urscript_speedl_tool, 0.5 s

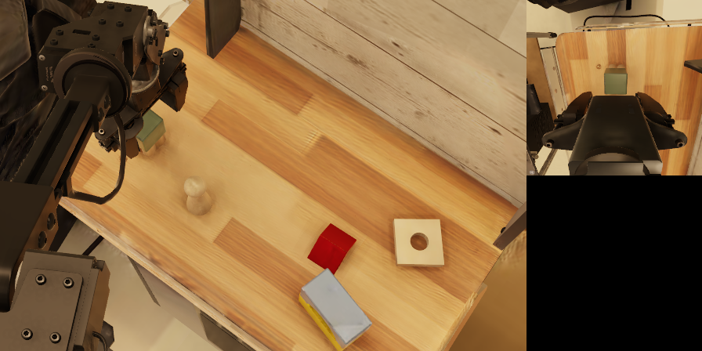R -100 684 290, -1 100 -1, 63 1 78, 51. Camera 767, 0 94 33, 100 0 0

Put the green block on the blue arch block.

speedl(in_tool([0.021, 0.001, 0.010, 0.00, -0.02, -0.02]), a=5)
rq_move(20)
